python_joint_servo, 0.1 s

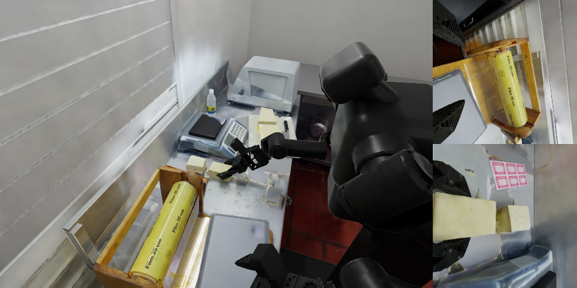R joints 11 -15 7 -107 -22 38 -13, 468 -245 28, 76 1 -65, 1 -100 0, 64. L joints 57 8 49 -160 26 47 -33, 269 343 259, 79 -19 -59, -25 -97 -2, 95. Camera 199 601 888, 26 -75 -61, -94 -33 1
right.servo_j([0.185, -0.270, 0.116, -1.861, -0.389, 0.667, -0.227])
right.gripper.move(0.064)
left.servo_j([0.988, 0.136, 0.859, -2.790, 0.459, 0.820, -0.574])
left.gripper.move(0.095)

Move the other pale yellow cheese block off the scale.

right.servo_j([0.179, -0.271, 0.116, -1.855, -0.390, 0.661, -0.224])
right.gripper.move(0.095)
